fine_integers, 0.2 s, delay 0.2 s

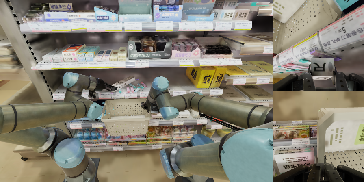R 301 -85 729, 40 11 -91, 0 99 12, 4. L 408 145 851, 62 -57 -54, 68 73 0, 37. Camera -329 15 1316, 83 -3 -56, -4 -100 -1
30050,-8523,72896,396,27253,1656,442,40821,14494,85087,7933,20284,-4315,3664

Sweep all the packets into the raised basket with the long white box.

30066,-5875,72936,426,27211,1651,48,41418,17253,84998,7398,20455,-4018,5
